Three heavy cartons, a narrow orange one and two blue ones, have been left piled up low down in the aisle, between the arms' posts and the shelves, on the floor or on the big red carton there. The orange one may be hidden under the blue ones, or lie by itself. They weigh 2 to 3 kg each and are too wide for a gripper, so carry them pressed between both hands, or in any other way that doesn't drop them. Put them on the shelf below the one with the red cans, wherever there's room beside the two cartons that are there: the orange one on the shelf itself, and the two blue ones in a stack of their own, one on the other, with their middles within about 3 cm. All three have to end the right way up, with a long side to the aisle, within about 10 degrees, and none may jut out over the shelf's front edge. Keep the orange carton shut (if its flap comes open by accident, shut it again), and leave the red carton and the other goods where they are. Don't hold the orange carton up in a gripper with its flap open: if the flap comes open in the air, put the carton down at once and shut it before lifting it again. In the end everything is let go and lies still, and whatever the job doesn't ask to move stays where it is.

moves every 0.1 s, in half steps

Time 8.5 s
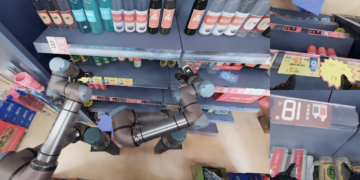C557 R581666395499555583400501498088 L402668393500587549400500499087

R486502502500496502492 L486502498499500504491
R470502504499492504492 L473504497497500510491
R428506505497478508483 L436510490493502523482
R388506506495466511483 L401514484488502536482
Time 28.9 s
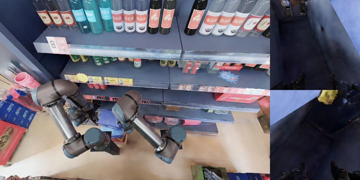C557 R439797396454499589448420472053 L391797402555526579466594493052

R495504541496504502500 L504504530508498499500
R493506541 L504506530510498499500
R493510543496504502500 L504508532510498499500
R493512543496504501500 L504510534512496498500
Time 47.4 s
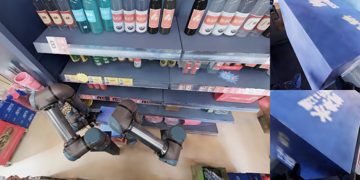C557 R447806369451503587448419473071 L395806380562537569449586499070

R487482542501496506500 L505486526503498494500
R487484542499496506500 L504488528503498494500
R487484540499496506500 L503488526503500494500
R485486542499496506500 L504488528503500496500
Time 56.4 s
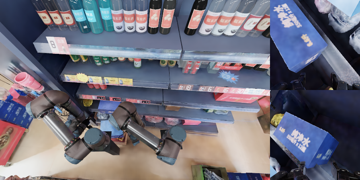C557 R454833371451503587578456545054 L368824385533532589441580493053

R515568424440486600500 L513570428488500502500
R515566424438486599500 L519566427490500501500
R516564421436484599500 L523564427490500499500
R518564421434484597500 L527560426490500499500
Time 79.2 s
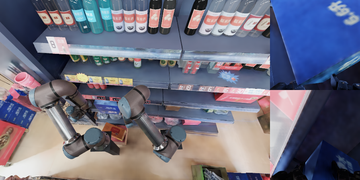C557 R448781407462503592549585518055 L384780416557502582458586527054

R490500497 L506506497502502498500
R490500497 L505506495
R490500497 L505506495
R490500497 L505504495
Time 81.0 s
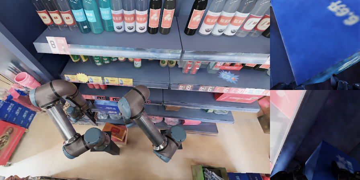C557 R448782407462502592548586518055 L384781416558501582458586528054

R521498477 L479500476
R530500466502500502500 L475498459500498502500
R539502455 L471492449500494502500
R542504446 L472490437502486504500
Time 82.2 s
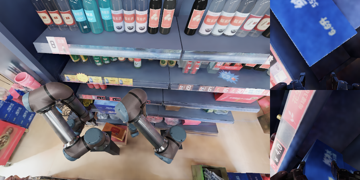C557 R459787386460501592548585520054 L370780393517508598440580504053

R465650428481486478500 L419626468444448549500
R446650438483486478500 L459656447428470555500
R433646448486486482500 L491674431415488559500
R421632464490486485500 L521668427414510565500
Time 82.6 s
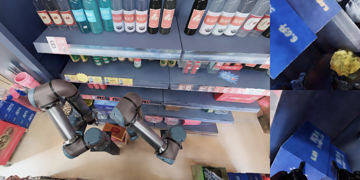C557 R453804378455510589554582518054 L364797388497535594426562474053

R412622475493488489500 L539654428414526569500
R405610484497488488500 L550628447423542574500
R400604490500488488500 L554606467431554577500
R401594498504488487500 L557580489445560577500
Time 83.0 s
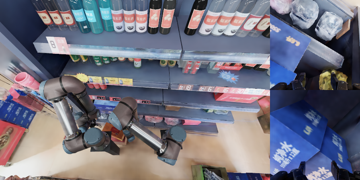C557 R441817376451514586557580519054 L370814381494563578409528471053

R402586504506488487500 L557558505455564576500
R415570513508492487500 L555536519472558566500
R426554521511494489500 L552520530485552556500
R446538521509496491500 L544508529493540543500
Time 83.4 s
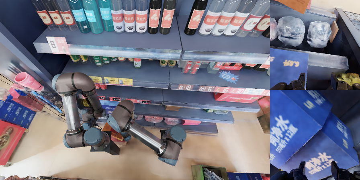C557 R430825378449514585560576524054 L376819383493571570400498492053

R460526521507498493500 L536502526500530530500
R477518513505500495500 L522500517501518520500
R489512507 L514500512502510512500
R496510502 L507500507501506506500
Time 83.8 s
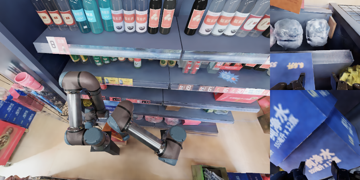C557 R426827380449512585562574527054 L380820385493571570401488502053

R500508500 L502500504
R502506498
R502506498
R502504498
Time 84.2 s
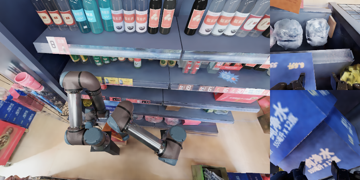C557 R426828380449512585562574527054 L380820385493571570401487503053

hold
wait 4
R505498507 L499498508500498500500
R508500515496500501500 L500498516500496500500
R513498523 L499498524
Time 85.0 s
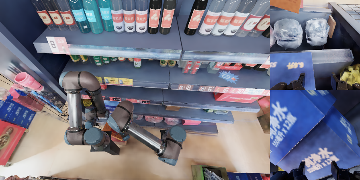C557 R427829381449513585562574526054 L380820386492571570401487503053

R514498529 L500496530
R509496527 L502498528
R507496525 L501498526
R505496522 L503498522
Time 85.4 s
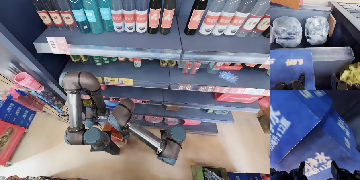C557 R428829384449514585562574525054 L380819390492571570401487502053

R503496520 L503498520
R503496520 L502500518
R501496520 L502500518
R501496520 L502500518
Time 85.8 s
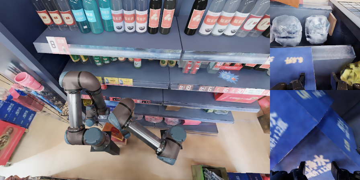C557 R429829385449514585562574525054 L380819391492571570401487501053

R501496522 L502500518
R501496526 L503498524
R502496530 L504498528
R503496536 L504498534
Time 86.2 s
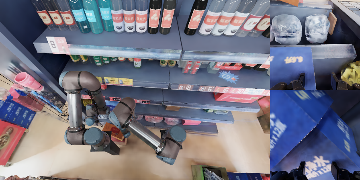C557 R429829387449514585562574525054 L380819394492571570401487501053

R503496540 L505498540
R504496544 L506498544
R504496546 L506498546
R504496548 L506498548
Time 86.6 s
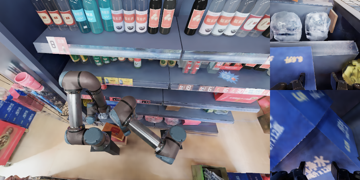C557 R429829392449514585562574525054 L381819398492571570401487501053

R504496548 L506498548
R504496548 L506498548
R504498548 L506498548
R504498550 L506498548
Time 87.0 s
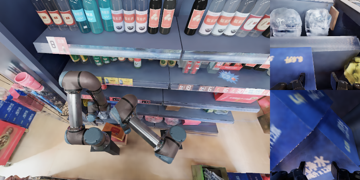C557 R430829397449514585562574525054 L381819403492571570401487501053

R504498550 L506498550
R504498550 L506498550
R504498548 L506498550
R505498542 L505498542
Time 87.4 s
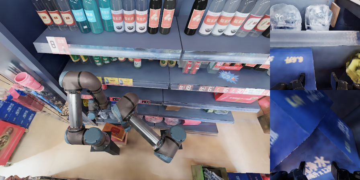C557 R430829402449514585562574525054 L381819408491571570401487501053

R504498534 L506498533
R503498526 L505498526
R503500520 L504498520
R502500514 L504498514
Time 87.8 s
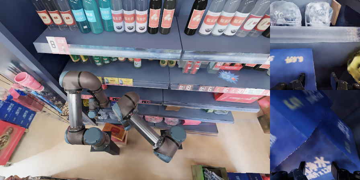C557 R430828405449514585562574525054 L382819411491571570401487501053

R501500510 L503498510
R501500508 L503498508
R503500506 L503498506
R503498506 L503498506
R502498504 L503498506
R502498504 L503498506
R502498504 L503498506
R501498492 L501498494
R499496478 L500500482
R492486455502500500500 L496496450
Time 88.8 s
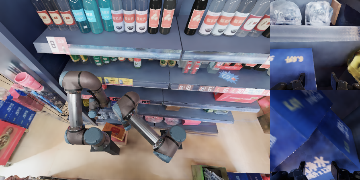C557 R431829405449514585562574525054 L382819411491571570401487501053

R483474432504498501500 L490494421500500500500
R469442427509492505500 L486498403498498500500
R457412429515488506500 L481500400496498501500
R451388434519484508500 L484500417498498500500
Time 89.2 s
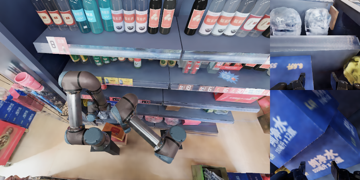C557 R428823397447511584561574529054 L380819401491571570401487501053

R448370436521482509500 L486498437502500500500
R461368461522488511500 L491502457
R472370483522494511500 L494508470
R486396504517500510500 L497512478
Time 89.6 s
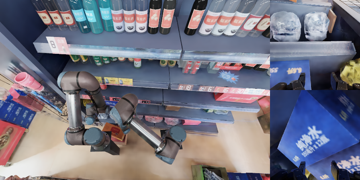C557 R423808391442501581556574538054 L379819396491570570401487501053

R496420517513504508500 L500514484
R501448524509504507500 L500512488
R504468528504504503500 L501510492
R504480532 L501506494
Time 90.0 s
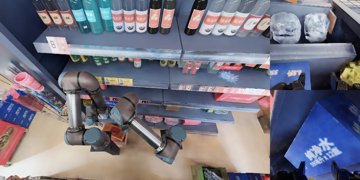C557 R422801393443496582554573541054 L379820395491570571401487501053

R504488532 L499504494
R502492530 L499502496
R502494530 L499502496
R502494530 L499502496
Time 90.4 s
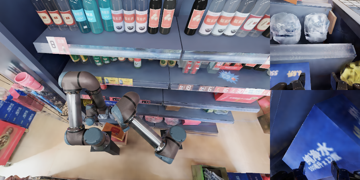C557 R423801396443496582554573541054 L379820394491570571401487501053

R502494530 L499502496
R502494530
R502494532
R502494530
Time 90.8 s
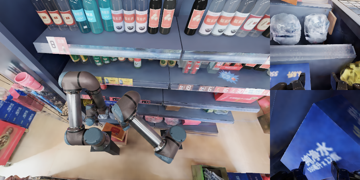C557 R423801399443497582555573541054 L379821394491570570401487501053

R502494528
R501494526
R501494524
R501494520
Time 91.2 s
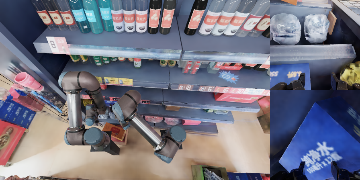C557 R423801402443497582555573541054 L379821394491570570401487501053

R500496516
R500496512
R501496508
R501496506
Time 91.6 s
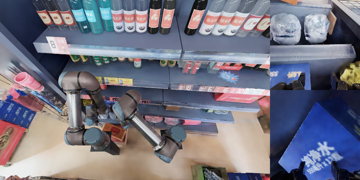C557 R423800403443496582554573541054 L379821394491570570401487501053

R501496506
R501496506
R501496506
R501496506
R501496504
R502496498 L500500498
R503496490 L499502496
R505502463503500496500 L495502489
R508508436505500491500 L490504481502498498500
R506536423516496466500 L470502488503494492500
R506564419525494440500 L450500500504488485500
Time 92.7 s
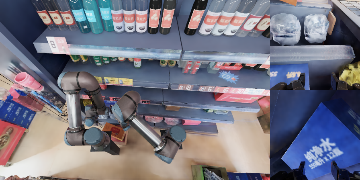C557 R424802397443497582558569543054 L377821393492570571401488500053

R506588421534492421500 L434506506503484479500
R506602423541488406500 L423512514503482475500
R510610422544486402500 L421524510501482474500
R512612422545482397500 L420534504500484472500
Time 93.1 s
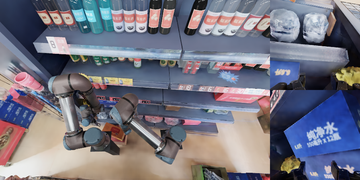C557 R425813387440506580576537554054 L369822394493570571400498493053

R514612422547480397500 L425550493498486470500
R516610421548478399500 L428558485496486468500
R518610421550474399500 L434568476496488466500
R522608421550472401500 L441576467496488466500
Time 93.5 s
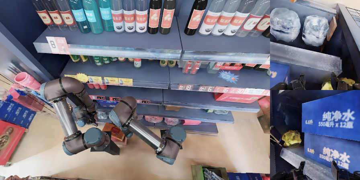C557 R427827378438517577577492564054 L360828393498571570401510487053

R524606420550468401500 L451582460495490464500
R528606420550466403500 L458588455495490462500
R532604417550464403500 L469592449495490460500
R534604417550460405500 L477592444497492458500
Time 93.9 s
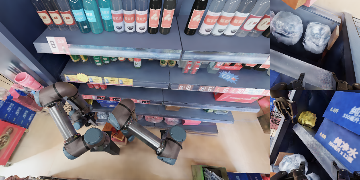C557 R430839368437527573556451567054 L355839388506572569405525482053

R538602417552458405500 L488594441499492458500
R540600416553456407500 L496592440500492456500
R544600414553452409500 L513592440500494456500
R547600413551450409500 L525592440502494453500
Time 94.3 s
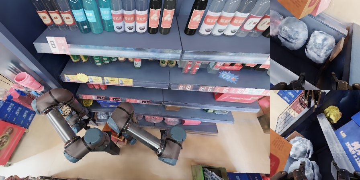C557 R435851358437537568518422560054 L354850381517570569411541479053

R551598411551448411500 L543592444502498453500
R555598408549446411500 L560590446502500451500
R561600406549442413500 L581588452504504451500
R566600401550440415500 L595584456504506449500
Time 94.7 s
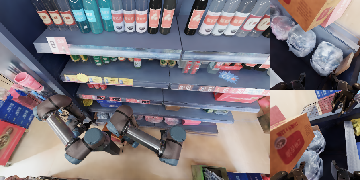C557 R442863347438547563475412541054 L360860375530565570421558480053

R570598400546438420500 L608576462504510451500
R572594400543438424500 L615570467504512453500
R567582411536444435500 L609558472503514459500
R560572420531452444500 L602548477503514463500
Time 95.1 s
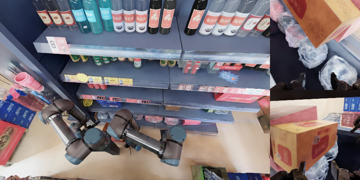C557 R450875335439556556441421515054 L373869371545557569433573484053

R549556439523462459500 L583536484502512471500
R536542453518472469500 L563526488501508480500
R525526471512482480500 L541516491500506488500
R514516482507490489500 L526510495499504492500
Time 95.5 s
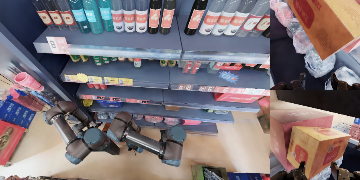C557 R455880329441560553429430500054 L381872369553551567440579487053

R507508491503494494500 L516506496
R502504498 L510502497
L506502497
L506502497
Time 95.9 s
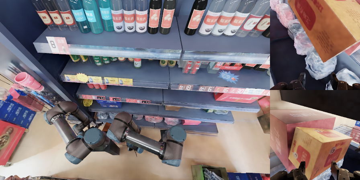C557 R456881328441561553427431498054 L382873369554551567441580487053

L504502498
hold
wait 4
R496504502 L502506500
R493508507 L504512499502502502500
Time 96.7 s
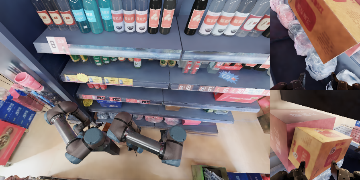C557 R455881329441561553427431498054 L383873369555551567441580487053

R484520516 L512530497504504503500
R475530525498498500500 L519546492506506503500
R468540534 L525562489508508503500
R463546539 L529572486510508503500
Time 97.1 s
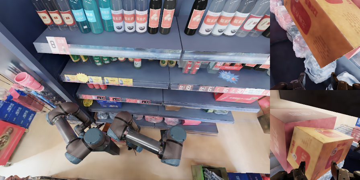C557 R453884331441561552428431498054 L385878368556550566440579491053

R459548541 L527574487508506503500
R457546540 L523572489506506503500
R458540536 L521562489
R460534531 L521552491
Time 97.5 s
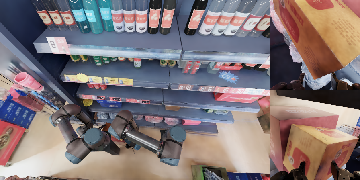C557 R448889336440561552428431498054 L388886367557549567439579494053

R469524522 L517536492
R478516515 L513524494
R485508510 L510514497
R487502508 L506508497
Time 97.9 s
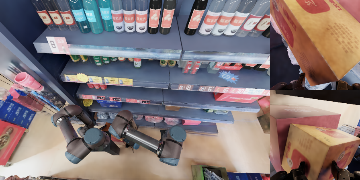C557 R446892338441562552427432498055 L389890366557548567438579495053

R500500500 L500500500
L500500500
L498498500
hold
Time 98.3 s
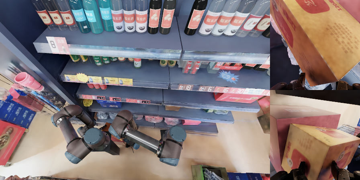C557 R446892338441562552427431498054 L389890366557548566438579495053

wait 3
R496500501 L500498500
R496500502 L502498500
R494500503 L504500498
R494500503 L504500498
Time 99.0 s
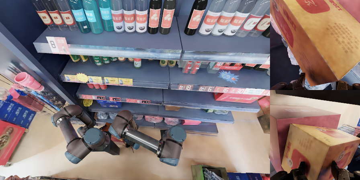C557 R446892338441562552427431498055 L389890366557548566438579495053

R492500503 L506498497
R492498503 L506498497
R490498503 L508498497
R490498503 L508498497
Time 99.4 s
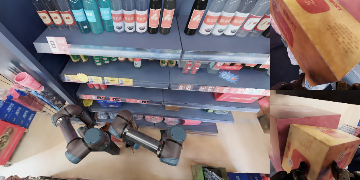C557 R446892338441562552427432499055 L389890366557549567438578495054

R490498503 L507498495
R490496503 L507496495
R490494503 L507494495
R490486503 L509488495
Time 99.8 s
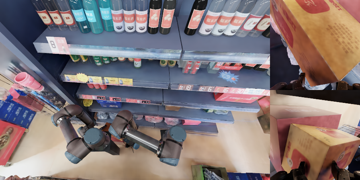C557 R446892338441562552427432499055 L389890366556549567438578495054

R490480503 L509482495
R489470505 L509472495
R487462506 L509466495500502498500
R485456506 L507460495
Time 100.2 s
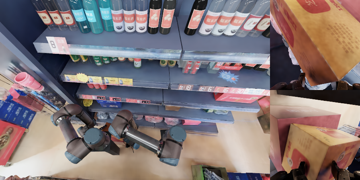C557 R446890337441563551426432499055 L390888366556549567438578495054

R483452508 L507456495
R483456508 L509460495
R483458508 L509464495
R483468508 L509474495
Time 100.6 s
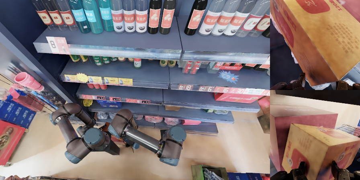C557 R446886338442563551426432499055 L390883366557549566437578496054

R481474508 L509482495
R481480508 L509488495
R481484508 L509490495
R481486508 L507492495
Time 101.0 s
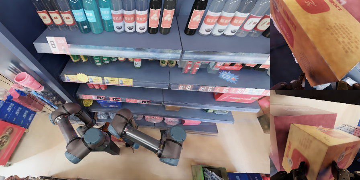C557 R446885338442563551426433499055 L390882366557549567437578496054

R481488508 L507494495
R481488508 L507494495
R481488508 L507494495
R481488508 L509494495
R481488508 L509494495
R481488508 L509494495
R481488508 L507494495
R481484508 L507492493
R479480509 L507488493
R479468511 L507476493
R479458511501498504500 L507466491
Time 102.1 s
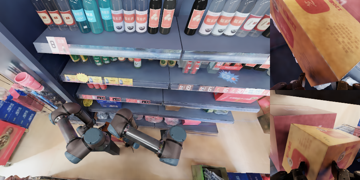C557 R446884338442563551426433499055 L390881366557549567437578496054

R479442513 L507450491
R480430515501496504500 L507438489500500498500
R482414518501494504500 L509420489500498498500
R482400520502494504500 L508406487
